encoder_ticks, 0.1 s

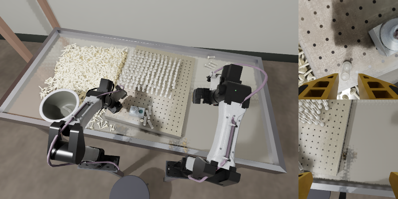R joints -12 77 98 -85 -5 -11, 272 -272 351, 45 0 -89, 1 -100 1, 94. L joints -5 81 52 -41 10 28, 302 177 137, 33 -20 -92, -57 -82 -3, 21. Camera -103 -25 958, 49 2 -87, 8 -100 2
1913,2927,3160,1085,1992,1921,94,1989,2973,2638,1587,2162,2371,21

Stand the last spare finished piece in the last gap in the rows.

1913,2927,3160,1085,1992,1921,94,1994,2976,2638,1591,2162,2373,22
